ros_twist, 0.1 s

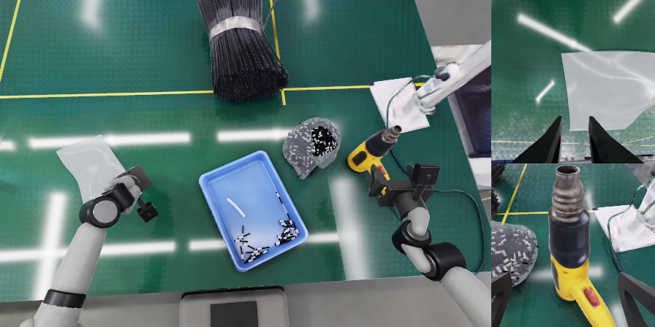R 519 -423 200, 91 -7 -40, -8 -100 0, 89. L 573 274 56, 37 34 -87, -55 83 9, 23. Camera 340 -22 852, 32 -6 -95, -8 -100 3

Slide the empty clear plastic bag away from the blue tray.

right_twist: {linear: {x: 0.000, y: 0.000, z: 0.000}, angular: {x: 0.00, y: 0.00, z: 0.00}}
right_gripper: {position: 0.090}
left_twist: {linear: {x: 0.000, y: 0.000, z: 0.000}, angular: {x: 0.00, y: 0.00, z: 0.00}}
left_gripper: {position: 0.024}
